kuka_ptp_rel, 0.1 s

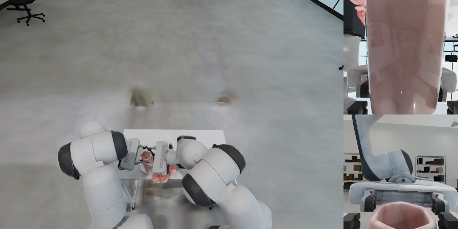R joints 60 30 -27 -135 133 92 -114, 399 184 193, 8 100 1, 100 -8 2, 78. L joints 12 29 12 -130 -66 73 26, 408 221 198, -8 -100 3, 100 -8 -3, 78. Camera -62 66 1134, 64 -2 -77, 0 -100 2

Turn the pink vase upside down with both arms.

R: PTP_REL {A1 -0.06, A2 0.40, A3 0.09, A4 0.15, A5 0.14, A6 -0.23, A7 -0.11}
L: PTP_REL {A1 0.03, A2 0.37, A3 -0.07, A4 0.17, A5 -0.03, A6 0.09, A7 0.18}
